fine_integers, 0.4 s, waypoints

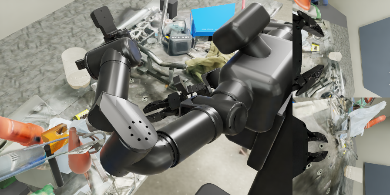R 356 69 31, 66 64 -39, 70 -72 0, 36. L 474 217 360, 80 -14 -59, -17 -99 0, 105. Camera -197 774 1005, 44 -56 -70, -78 -62 0
35580,6940,3075,-21560,-8750,-14252,3615,47368,21667,35957,27197,-2233,13908,10520

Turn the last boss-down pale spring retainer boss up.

35265,7101,1562,-21540,-8836,-14154,1184,47368,21667,35957,27197,-2233,13908,10520
